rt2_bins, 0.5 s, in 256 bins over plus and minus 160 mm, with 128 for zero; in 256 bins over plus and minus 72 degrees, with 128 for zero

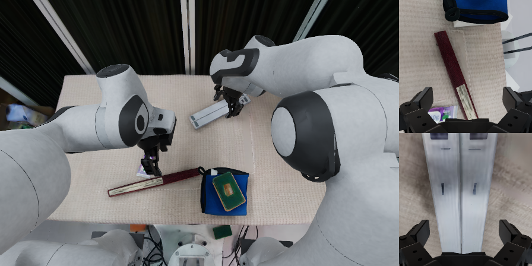R 546 -91 27, -19 29 -94, -85 -53 1, 85. L 277 108 163, -35 -21 -91, -94 6 34, 85. Camera 106 -10 857, 36 1 -93, 5 -100 1

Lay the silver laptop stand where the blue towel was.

0 128 128 129 128 129 127 121 128 128 128 128 128 128 0
